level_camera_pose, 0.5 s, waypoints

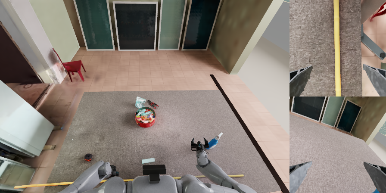R 500 1113 546, 23 25 94, 92 -38 -12, 82. L -232 1225 255, 21 98 0, 2 0 -100, 82. Camera 1326, 1 72 69, 100 -1 0
R625778386523525594592462488082 L442806314521598500502500400082

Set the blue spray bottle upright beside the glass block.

R637781364553512584585486449083 L442806314520598500503500400082
